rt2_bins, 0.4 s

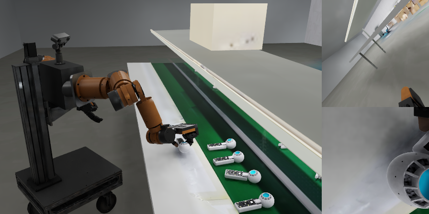R 369 -803 40, 0 -1 -100, -82 57 0, 22, tips -102 -73 150, -108 -127 146, -70 -126 137, -37 -90 43, -19 -109 35. L 572 517 -148, 87 32 -37, 32 -94 -8, 151, tips -94 46 167, -184 208 115, -159 231 111, -37 91 43, -19 109 35. Base. Head -57 30. Camera -802 -1807 847, 66 67 -34, 71 -70 0

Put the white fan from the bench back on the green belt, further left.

0 128 128 150 128 128 128 255 128 128 128 128 128 128 128 128 128 128 128 128 128 128 128 128 128 128 128 128 128 0 128 128 128 128 128 128 128 128 128 128 128 128 128 128 128 128 128 128 128 128
